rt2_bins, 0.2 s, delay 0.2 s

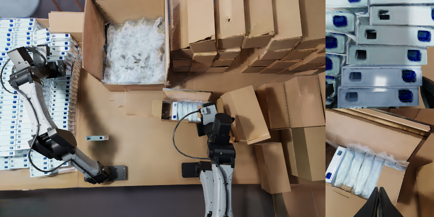R 248 -223 172, 61 16 -78, 24 -97 -1, 3. L 489 420 172, 47 1 -88, 4 -100 1, 97. Camera 170 -47 1101, 12 -1 -99, -4 -100 0

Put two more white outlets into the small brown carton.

0 128 128 128 128 128 128 246 128 128 128 128 128 128 0
